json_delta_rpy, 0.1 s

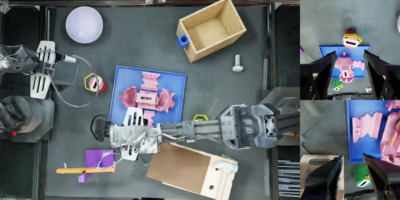R -53 33 102, -1 -21 -98, 99 -14 2, 33. L 113 264 182, -4 -26 -96, 99 -14 0, 46. Camera 0 -8 853, 7 3 -100, 1 -100 -3

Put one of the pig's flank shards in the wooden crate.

{"right": {"position": {"x": 0.8, "y": 1.3, "z": -5.7}, "rotation": {"roll": 0.0, "pitch": -0.1, "yaw": 0.5}, "grip": 0.56}, "left": {"grip": 0.75}}
